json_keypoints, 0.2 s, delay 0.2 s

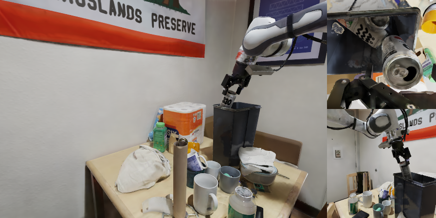R 683 -165 419, 36 -11 -92, 28 96 -1, 87. Camera 278 613 511, 76 -62 -21, -63 -77 1
{"arm": {"points": [639.7, -151.0, 530.3, 668.3, -216.1, 419.7, 698.7, -113.1, 419.1]}}

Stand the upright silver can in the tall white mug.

{"arm": {"points": [640.5, -153.0, 526.6, 669.2, -218.2, 416.0, 699.5, -114.7, 415.5]}}
